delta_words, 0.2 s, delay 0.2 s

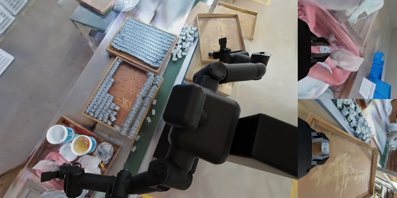R 549 1085 726, -14 77 62, 97 -1 23, 45. L -579 1047 -191, -65 75 -9, -13 0 99, 26. Camera 1101, 0 96 28, 100 0 0

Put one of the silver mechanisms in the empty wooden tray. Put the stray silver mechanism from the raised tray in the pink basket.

R right 0 tipaway 0 open 17 L left 1 up 1 away 2 tipaway 0 open 13
